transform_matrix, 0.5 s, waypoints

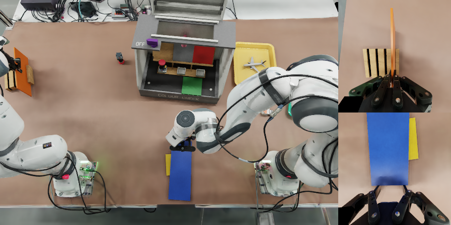R 137 -38 10, 0 1 -100, 5 100 1, 70. L 531 914 94, 1 0 -100, 33 -94 0, 5. Camera -88 16 1042, 35 1 -94, 0 -100 -1
right matrix: -0.999 0.047 0.002 0.137 0.047 0.999 0.005 -0.038 -0.001 0.005 -1.000 0.010; gripper: 0.070
left matrix: 0.944 0.331 0.006 0.531 0.331 -0.944 0.001 0.914 0.006 0.001 -1.000 0.094; gripper: 0.005

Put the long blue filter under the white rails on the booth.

right matrix: -1.000 -0.010 -0.003 0.104 -0.010 1.000 -0.002 -0.031 0.003 -0.002 -1.000 0.010
left matrix: 0.943 0.331 0.006 0.531 0.331 -0.943 0.001 0.914 0.006 0.001 -1.000 0.094; gripper: 0.000
